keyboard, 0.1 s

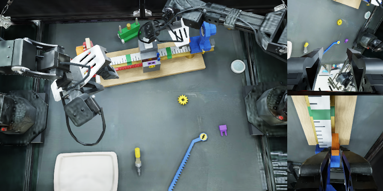R 139 768 433, 23 97 5, -20 0 98, 14. L -87 534 185, 51 86 7, 77 -49 40, 43. Camera 885, 0 96 27, 100 0 0

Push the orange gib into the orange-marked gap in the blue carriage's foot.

R> d2 x14
